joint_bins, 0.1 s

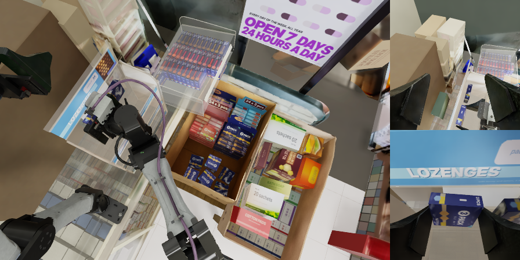R joints 55 110 89 11 -36 -4, 249 287 589, -1 99 -14, 100 1 -3, 69. L joints 17 71 125 -59 -3 0, 255 314 875, 94 33 -8, 34 -94 0, 87. Camera 159 -87 1228, 27 13 -95, 43 -90 0

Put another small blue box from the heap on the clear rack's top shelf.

128 128 128 127 127 127 190 128 128 128 128 128 128 255
